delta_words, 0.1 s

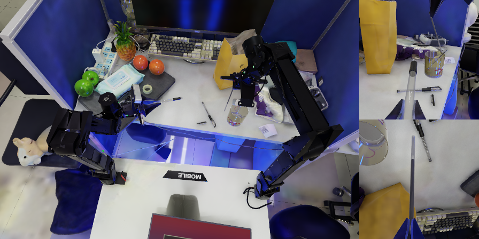R 218 651 492, -19 95 26, -98 -18 -3, 1. L -80 717 461, 97 0 24, 24 -2 -97, 8. Camera 894, 1 88 47, 100 -1 0

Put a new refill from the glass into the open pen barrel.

R left 19 up 8 near 14 cw 2 tipleft 8 close 1 L right 0 tipaway 0 close 8
